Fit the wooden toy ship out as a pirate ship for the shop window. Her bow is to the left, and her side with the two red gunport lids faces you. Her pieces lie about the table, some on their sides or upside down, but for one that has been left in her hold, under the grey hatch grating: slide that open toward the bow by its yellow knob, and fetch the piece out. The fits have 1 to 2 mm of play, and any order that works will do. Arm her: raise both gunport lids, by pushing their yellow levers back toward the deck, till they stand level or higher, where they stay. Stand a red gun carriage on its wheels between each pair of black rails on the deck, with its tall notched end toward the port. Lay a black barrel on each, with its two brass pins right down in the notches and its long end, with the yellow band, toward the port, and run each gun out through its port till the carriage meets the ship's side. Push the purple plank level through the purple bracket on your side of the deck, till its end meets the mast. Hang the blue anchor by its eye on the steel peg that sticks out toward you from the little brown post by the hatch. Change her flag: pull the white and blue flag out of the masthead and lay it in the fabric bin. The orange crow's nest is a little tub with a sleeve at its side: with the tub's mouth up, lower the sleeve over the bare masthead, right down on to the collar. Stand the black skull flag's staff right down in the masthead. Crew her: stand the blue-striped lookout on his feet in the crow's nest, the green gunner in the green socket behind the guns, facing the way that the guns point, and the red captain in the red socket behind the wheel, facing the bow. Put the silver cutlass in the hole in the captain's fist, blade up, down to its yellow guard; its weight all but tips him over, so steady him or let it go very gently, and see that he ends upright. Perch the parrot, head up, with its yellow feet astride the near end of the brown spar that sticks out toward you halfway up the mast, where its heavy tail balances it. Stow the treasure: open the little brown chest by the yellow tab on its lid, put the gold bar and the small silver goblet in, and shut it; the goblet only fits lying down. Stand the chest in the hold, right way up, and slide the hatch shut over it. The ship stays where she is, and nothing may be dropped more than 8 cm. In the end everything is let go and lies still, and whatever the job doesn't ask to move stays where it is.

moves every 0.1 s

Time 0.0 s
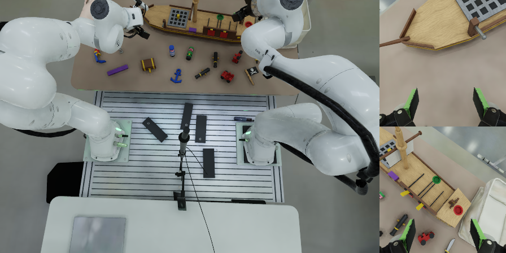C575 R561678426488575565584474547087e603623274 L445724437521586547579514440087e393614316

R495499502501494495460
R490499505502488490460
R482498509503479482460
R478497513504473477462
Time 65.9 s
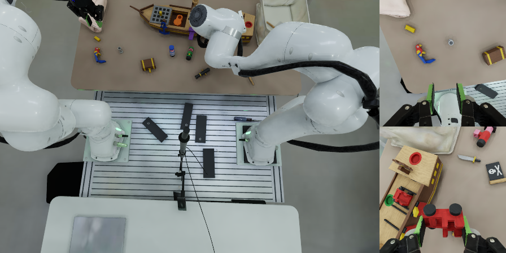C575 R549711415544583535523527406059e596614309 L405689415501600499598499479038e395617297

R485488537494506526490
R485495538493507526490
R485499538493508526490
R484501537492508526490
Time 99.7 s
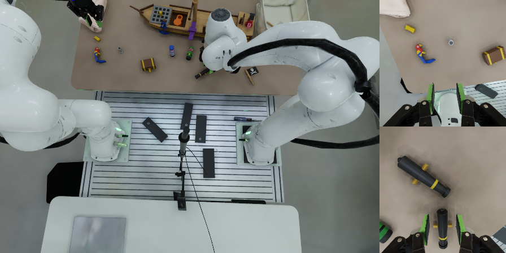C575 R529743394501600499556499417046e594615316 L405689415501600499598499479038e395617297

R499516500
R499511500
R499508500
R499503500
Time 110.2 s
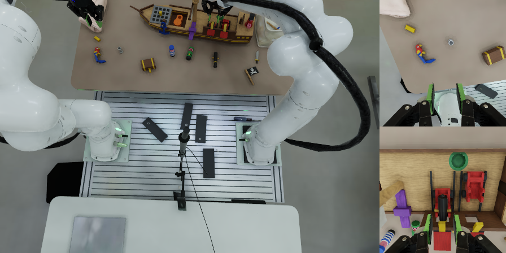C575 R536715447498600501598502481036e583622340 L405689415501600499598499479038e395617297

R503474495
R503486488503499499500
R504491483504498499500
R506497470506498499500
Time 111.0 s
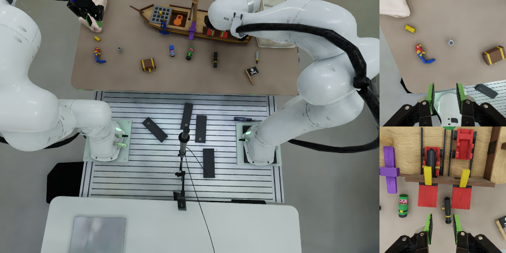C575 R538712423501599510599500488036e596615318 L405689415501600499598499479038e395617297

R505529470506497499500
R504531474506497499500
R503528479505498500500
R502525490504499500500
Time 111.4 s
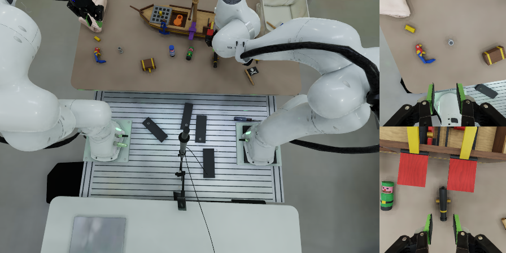C575 R540726410502599516600500492036e600614311 L405689415501600499598499479038e395617297

R501525497
R500521504
R500518507
R500508507
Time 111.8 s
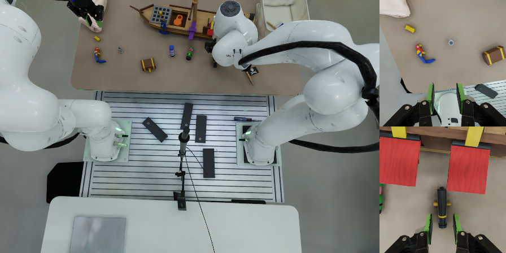C575 R540735409502598517600499492036e599614313 L405689415501600499598499479038e395617297

R500502505
R500497505
R500498505
R500499504
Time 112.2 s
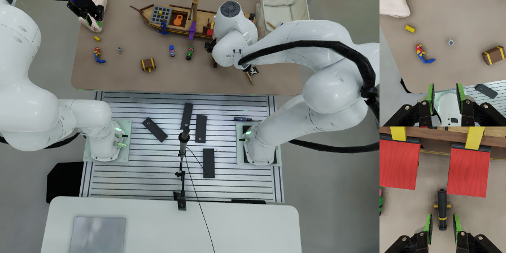C575 R540735409502598518600500492036e598614313 L405689415501600499598499479038e395617297

R499500502
hold
hold
hold
R500508502500500500526
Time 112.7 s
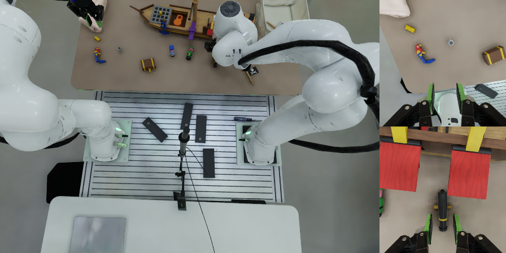C575 R540735410502598518600500492038e598615314 L405689415501600499598499479038e395617297

R500516504500500500526
R501522504500500500523
R501521503500500500514
R501516502500500501505
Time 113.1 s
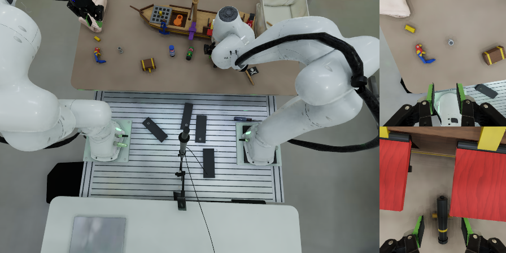C575 R540743411502598518600500492063e594615319 L405689415501600499598499479038e395617297

R500514502
R500510501
R500507500
R500503500
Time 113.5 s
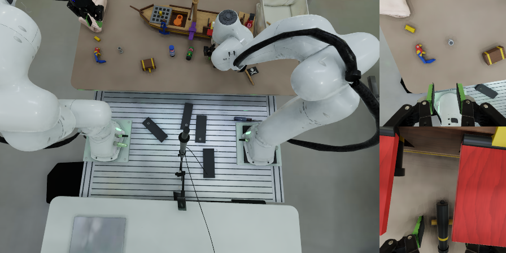C575 R540747412501598518600500492062e592615322 L405689415501600499598499479038e395617297

hold
hold
hold
R500500500500500500460
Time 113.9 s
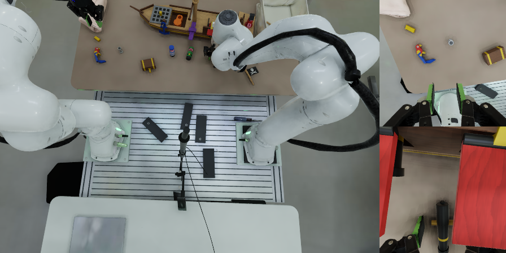C575 R540747412501598518600500492061e592615322 L405689415501600499598499479038e395617297

R500500500500500500460
R500500500500500500460
R500500500500500500460
R500500500500500500461
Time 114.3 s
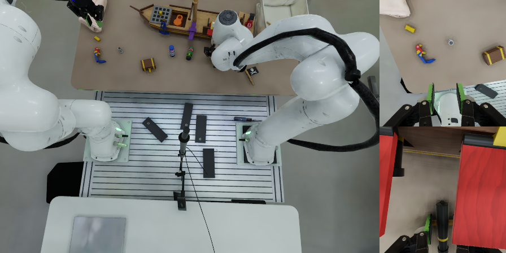C575 R540747412501598518600500492036e593615322 L405689415501600499598499479038e395617297

R500500500500500500464
R500488500500500500464
R500476500500500500464
R501456500
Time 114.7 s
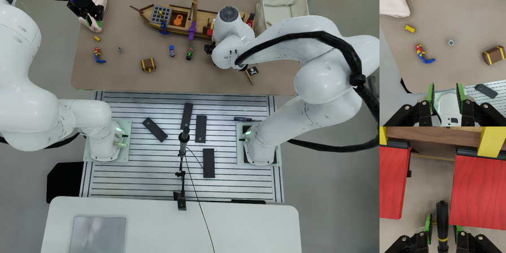C575 R540741412501598519600500492036e595615318 L405689415501600499598499479038e395617297

R501446499
R500437500
R500433501
R500431501
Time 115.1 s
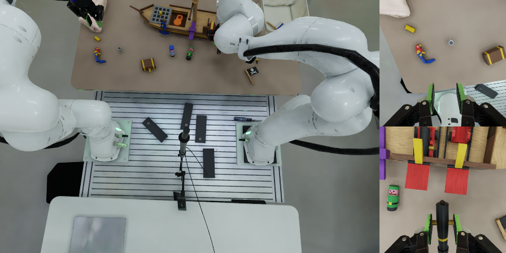C575 R541714413501598519600500492036e603615307 L405689415501600499598499479038e395617297

R500431501
R500432503
R500432505
R505439518499502500490
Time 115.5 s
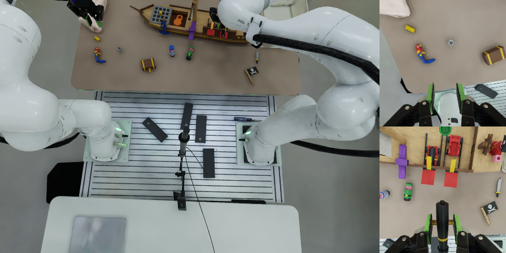C575 R541686415501598519600501492036e605615305 L405689415501600499598499479038e395617297

R509445531499503500490
R515466551499504499490
R515481560499505500490
R517501564500505500490
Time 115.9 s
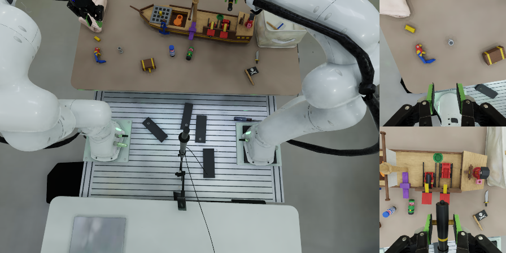C575 R548674437503598519599500485036e598615317 L405689415501600499598499479038e395617297

R517511562500505500490
R512533549501504500490
R508548539500503501490
R504561520
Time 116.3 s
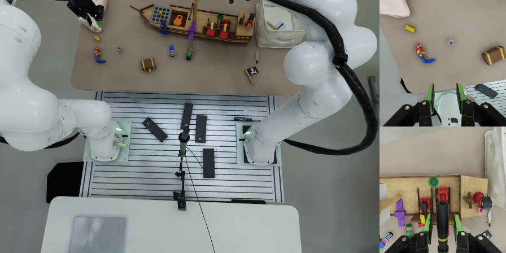C575 R554690456504598519598500479036e591618331 L405689415501600499598499479038e395617297

R503563510
R500563503
R499559503
R499548502
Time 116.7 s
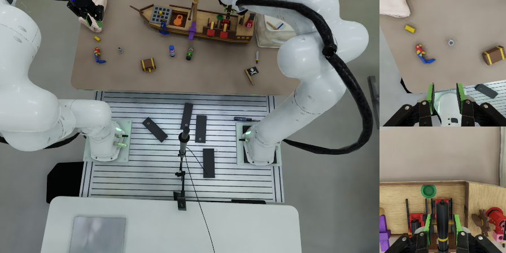C575 R555716457504598519598500479036e589619337 L405689415501600499598499479038e395617297

R498539500
R498525497
R498517496
R498507498
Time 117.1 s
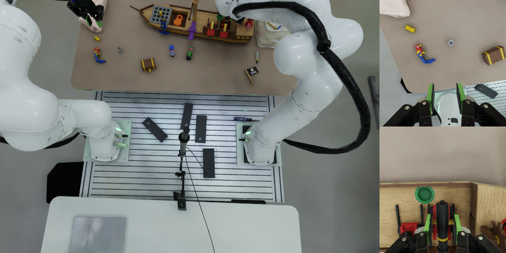C575 R555726457504598519598501479036e587621339 L405689415501600499598499479038e395617297

R498501499
hold
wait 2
R498500497501500500490
R498501494
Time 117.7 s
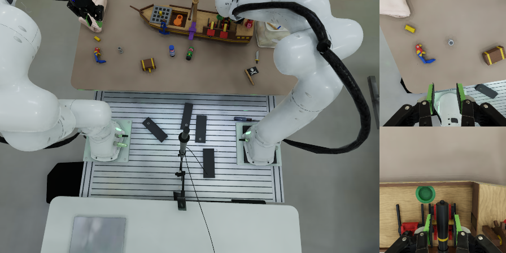C575 R554726456503598519598501479036e587621339 L405689415501600499598499479038e395617297

R498501492
R499501493
R499500494
R499501493
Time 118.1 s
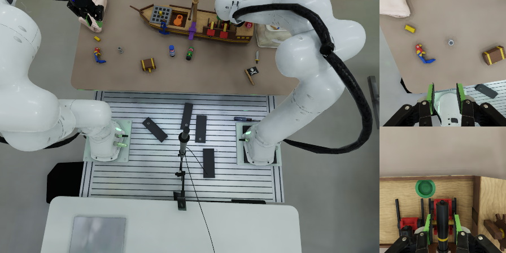C575 R553727453503598520598501479036e588620337 L405689415501600499598499479038e395617297

R499501492
R499501491
R499501495
R500502498
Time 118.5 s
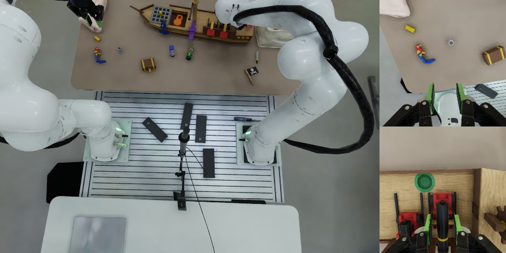C575 R553727451503598520598501479036e589619335 L405689415501600499598499479038e395617297

R500504499
R500506499
R500507500
R500506501
